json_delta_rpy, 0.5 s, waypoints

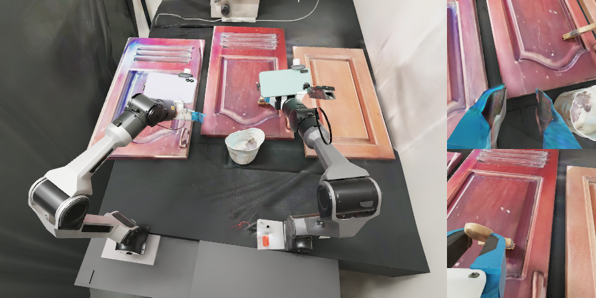R 469 -214 163, 83 6 -55, 7 -100 1, 25. L 374 52 168, 55 -34 -76, -30 -93 20, 29. Camera -160 -35 883, 48 0 -88, -1 -100 -1

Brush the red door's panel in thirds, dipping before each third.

{"right": {"position": {"x": 18.6, "y": -3.2, "z": -5.8}, "rotation": {"roll": 0.2, "pitch": 1.4, "yaw": -0.7}, "grip": 0.00}, "left": {"position": {"x": -0.1, "y": -0.1, "z": -0.1}, "grip": 0.22}}
